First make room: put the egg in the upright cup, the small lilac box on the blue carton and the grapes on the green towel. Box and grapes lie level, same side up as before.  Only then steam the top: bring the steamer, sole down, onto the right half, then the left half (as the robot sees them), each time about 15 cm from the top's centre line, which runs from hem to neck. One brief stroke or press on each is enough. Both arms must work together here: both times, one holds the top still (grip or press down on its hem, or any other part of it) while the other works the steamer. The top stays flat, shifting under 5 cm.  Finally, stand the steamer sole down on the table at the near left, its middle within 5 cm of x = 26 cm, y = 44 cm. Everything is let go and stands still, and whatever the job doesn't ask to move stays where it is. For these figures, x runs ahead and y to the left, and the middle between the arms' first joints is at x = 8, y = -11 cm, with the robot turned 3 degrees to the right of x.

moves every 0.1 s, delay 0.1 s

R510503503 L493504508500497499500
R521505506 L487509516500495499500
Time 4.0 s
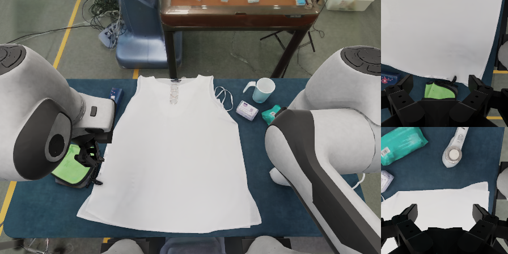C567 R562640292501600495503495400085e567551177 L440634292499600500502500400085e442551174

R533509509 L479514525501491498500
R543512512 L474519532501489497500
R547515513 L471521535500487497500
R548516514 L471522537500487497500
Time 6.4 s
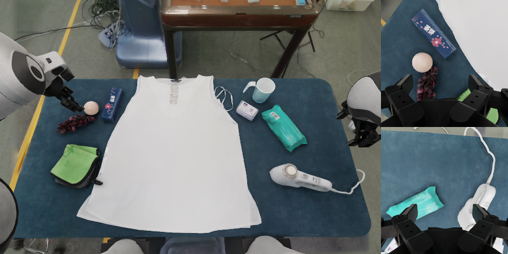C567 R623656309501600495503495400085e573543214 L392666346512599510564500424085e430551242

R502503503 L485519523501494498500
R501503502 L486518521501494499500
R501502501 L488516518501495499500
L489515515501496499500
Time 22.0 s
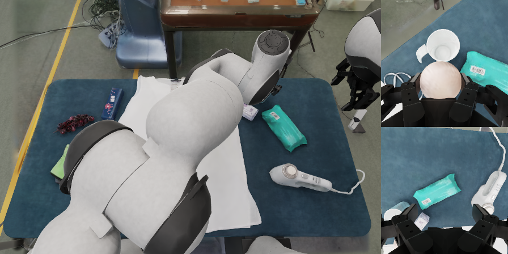C567 R612637329501600495504495400085e572544222 L566669361522594526577499436057e482573257

hold
hold
hold
L505502506501500500490
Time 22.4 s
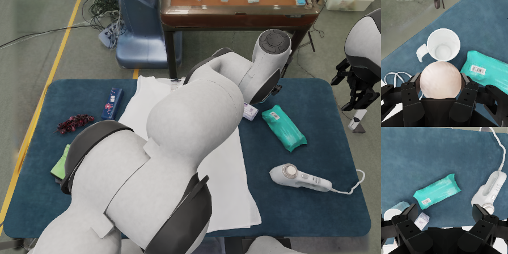C567 R612637329501600495504495400085e572544222 L567669361522594526577500436057e483574257

L511504512
L518507519502501499490
L523510524
L526512527
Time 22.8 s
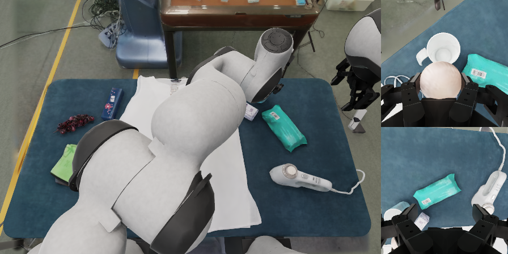C567 R612637329501600495504495400085e572544222 L570670364522594527577500436057e485578259

L527513529502500498490
L524514527
L521515524
L516516519
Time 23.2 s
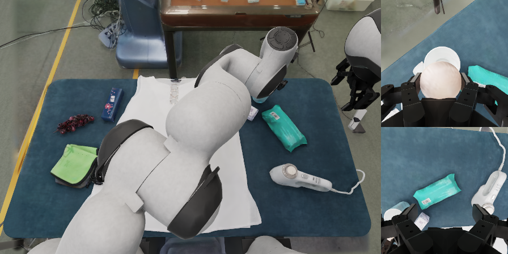C567 R612637329501600495504495400085e572544222 L576674370523593528577501436057e488587263

L513515516
L509511512
L506509510
L504508508
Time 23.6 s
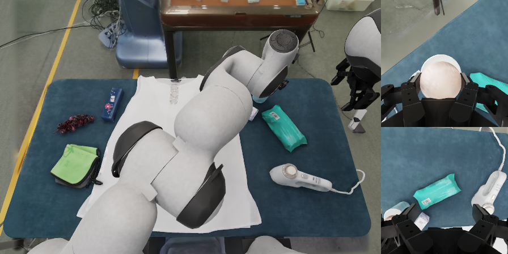C567 R612637329501600495504495400085e572544222 L579679373523593528577501436057e491594266

L503508506
L502508506
L501508505
L501508505
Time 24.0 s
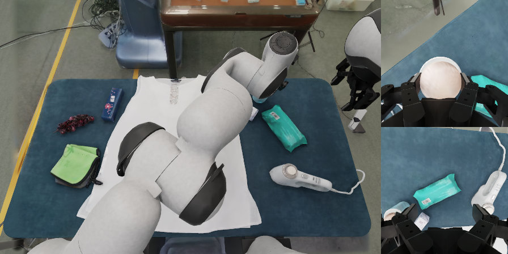C567 R612637329501600495504495400085e572544222 L580681374523593528577501436057e491597267

L500505504
L500502504
L500500504
L499500503
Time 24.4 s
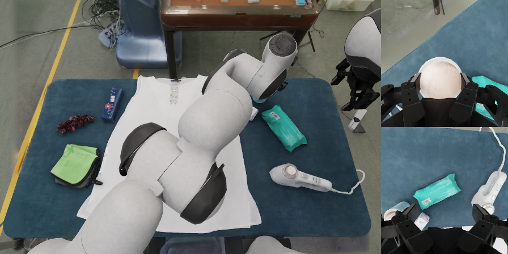C567 R612637329501600495504495400085e572544222 L580682375523593528577501436057e492599267

L499500503
L499500503
L499500503500500499519
L499500502500500499519
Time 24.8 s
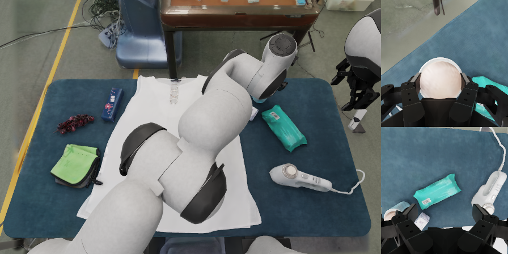C567 R612637329501600495504495400085e572544222 L580682375523593528577501436057e492599267

L499500501500500499519
L500500500500501499513
hold
L502500499
